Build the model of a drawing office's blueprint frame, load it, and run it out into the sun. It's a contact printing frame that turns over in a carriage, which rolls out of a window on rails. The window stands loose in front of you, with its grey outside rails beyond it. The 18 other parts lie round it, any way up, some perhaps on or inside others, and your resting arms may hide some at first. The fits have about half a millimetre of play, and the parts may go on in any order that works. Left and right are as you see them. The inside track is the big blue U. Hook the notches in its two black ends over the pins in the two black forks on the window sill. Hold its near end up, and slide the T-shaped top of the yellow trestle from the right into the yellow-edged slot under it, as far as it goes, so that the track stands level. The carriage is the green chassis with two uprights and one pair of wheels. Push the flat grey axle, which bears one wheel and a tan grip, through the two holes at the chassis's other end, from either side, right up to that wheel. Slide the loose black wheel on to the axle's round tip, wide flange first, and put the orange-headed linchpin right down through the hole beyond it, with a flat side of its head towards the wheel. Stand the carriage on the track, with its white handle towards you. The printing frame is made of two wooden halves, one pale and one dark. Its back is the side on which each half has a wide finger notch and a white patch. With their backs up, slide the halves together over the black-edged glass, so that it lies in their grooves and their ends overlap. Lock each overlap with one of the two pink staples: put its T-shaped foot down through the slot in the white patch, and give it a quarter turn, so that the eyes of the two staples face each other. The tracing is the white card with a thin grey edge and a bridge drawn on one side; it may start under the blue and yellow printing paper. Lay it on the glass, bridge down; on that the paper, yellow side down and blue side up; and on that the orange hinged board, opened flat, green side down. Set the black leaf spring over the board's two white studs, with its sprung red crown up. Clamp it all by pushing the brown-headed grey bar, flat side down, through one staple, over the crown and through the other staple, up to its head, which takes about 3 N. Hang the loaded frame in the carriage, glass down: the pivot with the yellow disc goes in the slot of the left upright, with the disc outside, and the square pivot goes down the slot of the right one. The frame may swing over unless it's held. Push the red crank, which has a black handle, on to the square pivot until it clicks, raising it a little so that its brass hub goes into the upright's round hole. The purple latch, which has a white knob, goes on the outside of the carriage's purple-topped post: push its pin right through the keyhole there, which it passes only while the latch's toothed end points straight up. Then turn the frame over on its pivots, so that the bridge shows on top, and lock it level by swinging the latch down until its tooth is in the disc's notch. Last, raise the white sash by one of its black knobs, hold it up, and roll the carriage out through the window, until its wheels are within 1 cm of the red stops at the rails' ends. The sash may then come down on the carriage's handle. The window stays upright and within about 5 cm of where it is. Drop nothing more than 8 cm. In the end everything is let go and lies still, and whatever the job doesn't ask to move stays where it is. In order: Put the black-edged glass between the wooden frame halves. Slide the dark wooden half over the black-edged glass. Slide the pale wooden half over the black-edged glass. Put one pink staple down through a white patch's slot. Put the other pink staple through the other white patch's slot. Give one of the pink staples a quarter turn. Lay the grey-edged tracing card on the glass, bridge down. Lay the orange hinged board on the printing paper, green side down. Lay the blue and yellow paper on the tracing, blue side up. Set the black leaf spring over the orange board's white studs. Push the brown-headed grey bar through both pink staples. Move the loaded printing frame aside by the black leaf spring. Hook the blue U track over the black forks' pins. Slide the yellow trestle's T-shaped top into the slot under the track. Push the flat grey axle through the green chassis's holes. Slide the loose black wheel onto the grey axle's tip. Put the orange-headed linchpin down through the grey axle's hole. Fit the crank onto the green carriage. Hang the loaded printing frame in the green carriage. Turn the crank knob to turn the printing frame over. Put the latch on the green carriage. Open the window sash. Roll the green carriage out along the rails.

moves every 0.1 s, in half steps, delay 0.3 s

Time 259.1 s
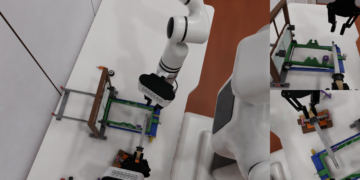C568 R516705318483597481424499565021e534597378 L504710276518566573598496479013e529633189

R521520491506530494500 L493516447498500494490
R519520489506530494500 L498526468
R519520487504530492500 L497532486
R519520485504532492500 L504536502
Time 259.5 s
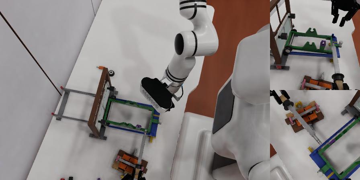C568 R520709317483598489442499582021e531601372 L503713264521567571597492479013e530634189

R517518485504530492500 L503532508
R513512489502516494500 L501520508
R509510489502516494500 L501514510e503518510
R509510489502522494500 L503512514e505518508
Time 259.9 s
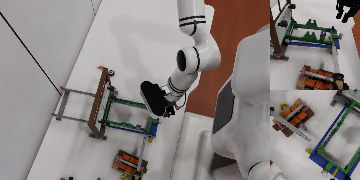C568 R523712315486599496463498593021e529605365 L503719263522566572597491479013e529637191

R511510485502520496500 L505510514
R508506493502510496500 L501504508
R507506490500510496500
R503508488500516496500
